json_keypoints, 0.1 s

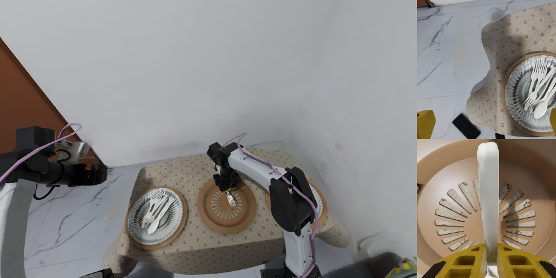R 322 -113 78, -3 -2 -100, 25 -97 1, 8. L 279 360 303, 47 2 -88, 2 -100 -1, 94. Camera -47 -26 795, 69 -2 -73, -5 -100 -2
{"right": {"points": [325.8, -110.6, 198.0, 318.8, -98.9, 77.9, 326.0, -126.3, 78.2]}, "left": {"points": [223.0, 357.9, 408.8, 280.1, 302.6, 302.4, 277.6, 416.7, 303.0]}}

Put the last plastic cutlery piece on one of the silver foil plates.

{"right": {"points": [323.2, -115.3, 216.0, 318.2, -104.4, 96.0, 324.2, -127.4, 96.1]}, "left": {"points": [222.8, 358.0, 408.9, 280.0, 302.6, 302.5, 277.4, 417.0, 303.1]}}
